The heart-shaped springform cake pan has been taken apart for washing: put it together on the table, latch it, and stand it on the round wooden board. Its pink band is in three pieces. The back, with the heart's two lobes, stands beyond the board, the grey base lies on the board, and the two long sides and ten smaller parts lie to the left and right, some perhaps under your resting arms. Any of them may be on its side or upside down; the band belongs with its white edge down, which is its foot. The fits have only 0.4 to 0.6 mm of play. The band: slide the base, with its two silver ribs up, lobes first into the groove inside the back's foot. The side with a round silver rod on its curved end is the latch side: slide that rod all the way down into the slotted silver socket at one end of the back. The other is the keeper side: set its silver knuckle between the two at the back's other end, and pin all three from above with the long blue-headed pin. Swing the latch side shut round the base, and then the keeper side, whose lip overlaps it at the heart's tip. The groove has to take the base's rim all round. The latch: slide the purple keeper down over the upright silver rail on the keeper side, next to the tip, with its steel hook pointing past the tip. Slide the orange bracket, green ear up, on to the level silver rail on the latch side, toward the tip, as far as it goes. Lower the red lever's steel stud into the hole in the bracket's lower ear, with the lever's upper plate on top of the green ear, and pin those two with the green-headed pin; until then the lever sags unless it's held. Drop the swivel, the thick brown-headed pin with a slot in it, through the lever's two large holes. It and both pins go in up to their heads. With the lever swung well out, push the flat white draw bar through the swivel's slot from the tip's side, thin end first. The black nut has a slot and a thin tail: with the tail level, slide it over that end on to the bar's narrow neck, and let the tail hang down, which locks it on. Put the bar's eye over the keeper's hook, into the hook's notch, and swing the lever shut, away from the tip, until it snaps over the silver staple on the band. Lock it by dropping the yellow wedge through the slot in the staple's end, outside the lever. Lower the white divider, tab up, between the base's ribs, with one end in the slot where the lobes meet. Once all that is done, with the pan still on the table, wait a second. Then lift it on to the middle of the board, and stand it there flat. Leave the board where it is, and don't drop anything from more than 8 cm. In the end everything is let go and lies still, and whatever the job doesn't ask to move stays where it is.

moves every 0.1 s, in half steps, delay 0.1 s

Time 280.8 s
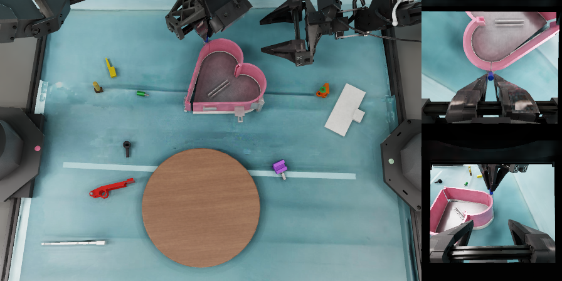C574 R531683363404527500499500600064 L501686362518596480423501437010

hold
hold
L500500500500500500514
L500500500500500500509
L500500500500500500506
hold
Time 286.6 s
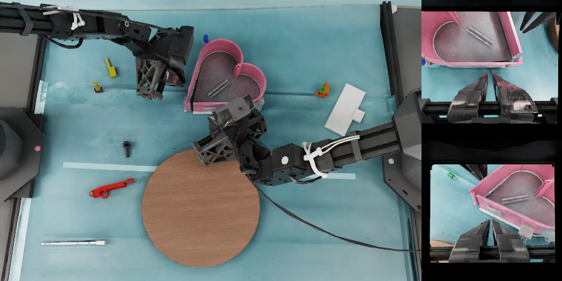C574 R503695318458558570585499552003 L489695338556582486474501404007

R495494498
R496496500
R496496500
hold
hold
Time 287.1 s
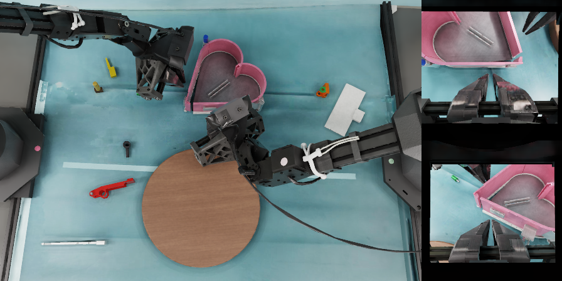C574 R502694318457557570585500552003 L489695338556582486474501404007

hold
R502502508 L504500496
R503504514 L508502489
R503504514 L506502490
R505506520 L508502489
R506508521 L509502491
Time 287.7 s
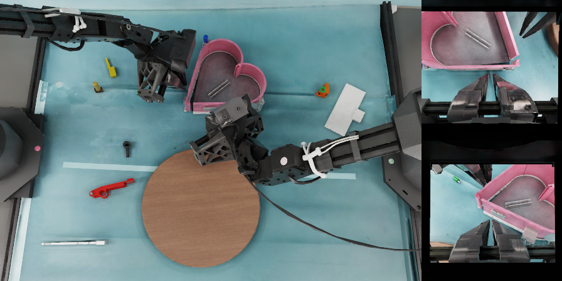C574 R502694319456556570585500553003 L490695336556582486473502404007

R507508519 L506502495
R508506516 L506502495
R508506512501504497500 L506502495
R510508511 L508500494
R508506512 L506500495498496501500
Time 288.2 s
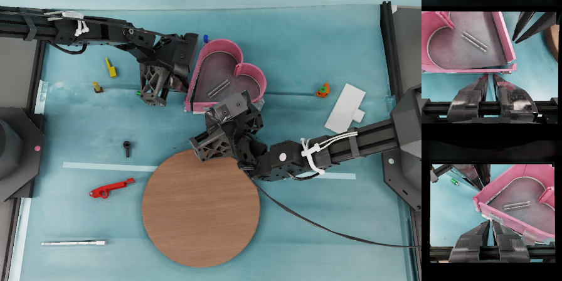C574 R502694321456556570585500552003 L491695335556582486473501404007

R505504511499504498500 L505500497
R506504513 L506498499
R504502513499506498500 L506498499
R503502514499506498500 L504500500500496500500
R504502512 L504500500
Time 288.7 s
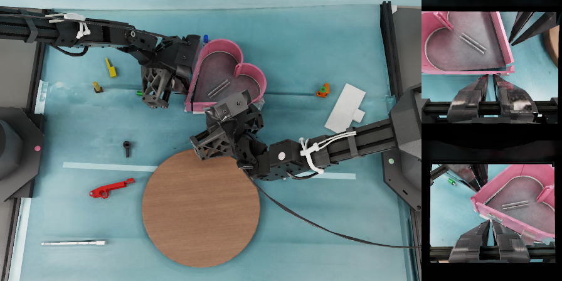C574 R502695322458557571586500551003 L492695334556582486475500403007

R503502510
R503500510
R502498508
R504500507
R503500505
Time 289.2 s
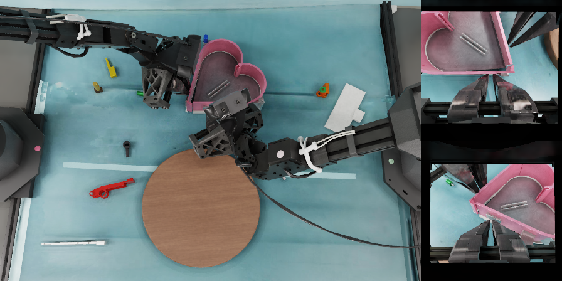C574 R502695322459557571587500550003 L492695334556582487476500403007

R502500504
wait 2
R500500504
R500500504 L504498503
L504498503501498497500
L504500503
L504500503500498500500
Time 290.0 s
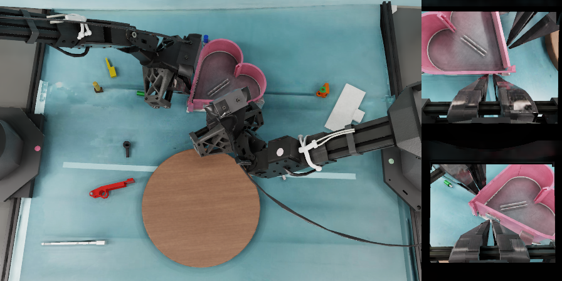C574 R503695323460557572587499549002 L493695334557581488477501403007

hold
L503502501500498500500
L502502504
L504502503
L504500503500498500500
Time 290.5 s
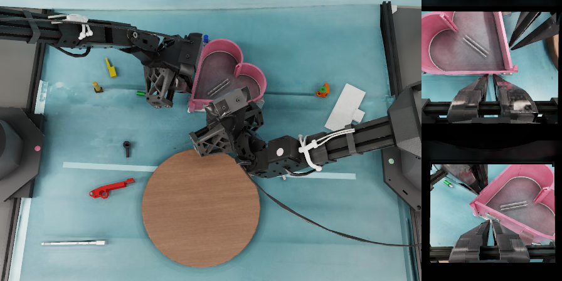C574 R502695323460557571587499549002 L493695335557582488478501402007

L504500503
L504500503500496500500
L504500503
L504500503
L504500503500498500500
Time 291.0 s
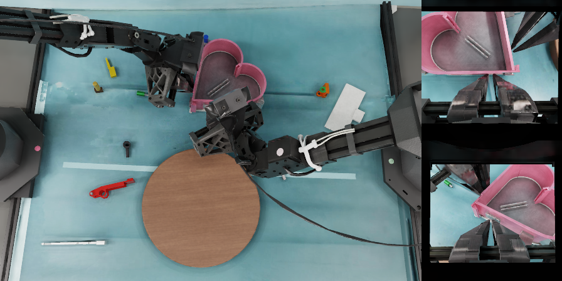C574 R502695323460557571587499549002 L494695335557581489480501402007

L504498504500496500500
L504500504
L506498504
L503498501
hold
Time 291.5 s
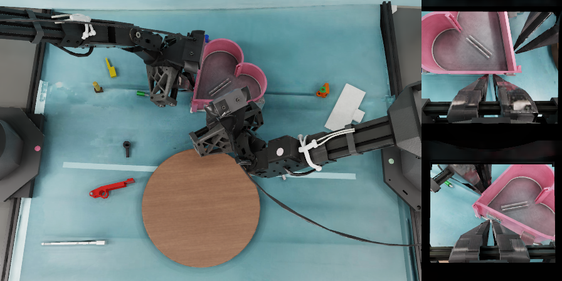C574 R502695323460557571587499549002 L495695336557582490482500402007

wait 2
R500490482 L484490504
R500480464 L467478505
R519478444496500500500 L468480507
R536476428491500500500 L475494508
R533480445492500502500 L483502506
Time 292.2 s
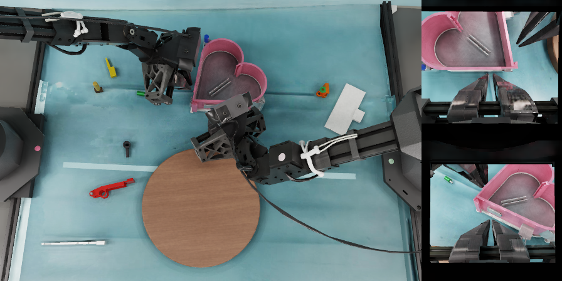C574 R505693317462560571588500548002 L492692336558581490482501402007

R543486452491500500537 L487502504
R555488450489502496537 L487502504
R567488442487504496524 L487500504
R549490451490502498505 L490502503
R554492455492500497500 L495502503
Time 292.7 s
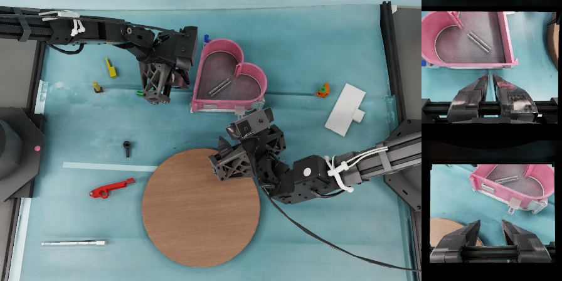C574 R514692308464565567588501547039 L491693336557581490482500402007

R565496456488502495500
R575494449487502496500
R557496458491502496500
R560498463491502496500
R564500468490502494500
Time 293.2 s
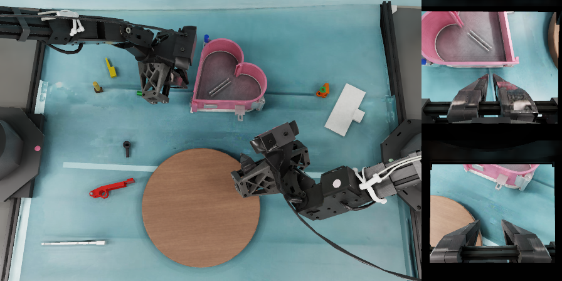C574 R527691298467572562589502545039 L491693337557581490482500402007

R562500467490502494500
R555500470493502495500
R543502479496500496500
R537502484
R534502487496500497500
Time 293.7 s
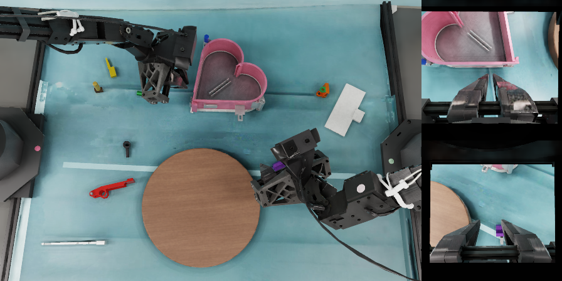C574 R535691293470576558590502544039 L491693337557581490482500402007

R531502487
R529502490498500496500
R526502489
R527504491498500496500
R529504490
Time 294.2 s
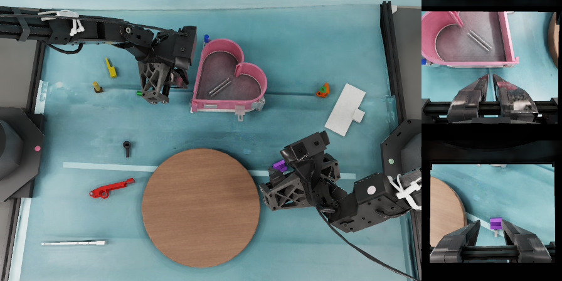C574 R540691291472577557590501543039 L491693337557581490482500402007

R523504493
R517502494
R514504497
R513504498
R510502497
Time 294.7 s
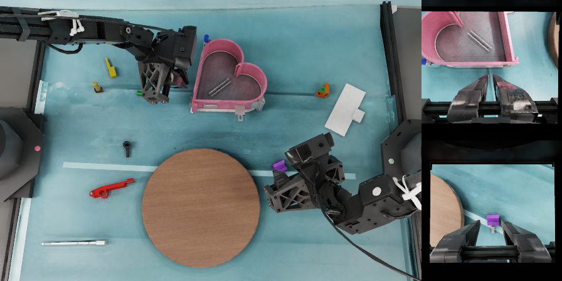C574 R541691291472578556590501543039 L491693337557581490482500402007

R510502497
R508502498
R505502497
R504502500
hold
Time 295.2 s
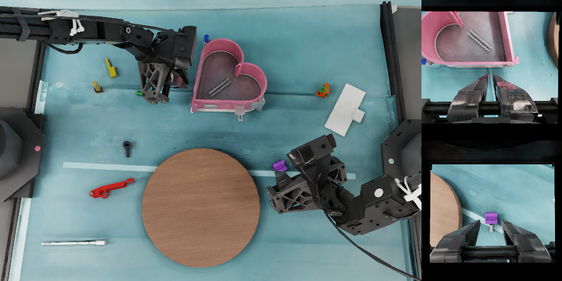C574 R543692290472578556590500544039 L491693337557581490482500402007

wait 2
R496510509
R494518514
R493522517
R496524518502500495500
R496522515
